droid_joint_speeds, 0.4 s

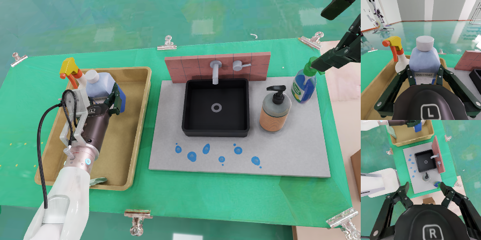R joints 133 -51 -95 70 -62 -82 44, 436 -124 379, 11 42 -90, 97 -24 1, 95. L joints -17 79 -6 -62 -2 18 80, 519 375 135, 94 16 -29, 17 -99 0, 61. Camera 142 -2 700, 43 22 -88, 11 -98 -19

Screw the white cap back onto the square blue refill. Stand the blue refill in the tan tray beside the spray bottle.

[0.01, 0.00, -0.04, 0.00, 0.02, 0.01, -0.01, 0.00, -0.35, 0.03, 0.04, 1.10, 0.03, 0.75, 0.02, 0.78]
